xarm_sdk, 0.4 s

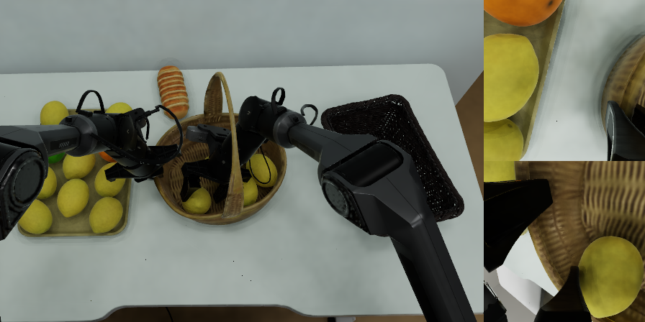R 343 61 57, -31 48 -82, 17 -83 -54, 69. L 390 155 65, 18 -17 -97, 27 -94 21, 7. Camera -1 6 849, 47 -3 -88, -2 -100 2
right.set_servo_cartesian([343.1, 61.2, 57.1, -146.8, 10.1, 17.9])
right.set_gripper_position(584)
left.set_servo_cartesian([390.0, 155.1, 65.0, 167.6, -7.1, 17.9])
left.set_gripper_position(60)

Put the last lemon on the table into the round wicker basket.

right.set_servo_cartesian([346.4, 36.5, 107.6, -139.4, 9.1, 16.3])
right.set_gripper_position(595)
left.set_servo_cartesian([389.1, 158.7, 64.0, 168.0, -6.9, 18.0])
left.set_gripper_position(14)
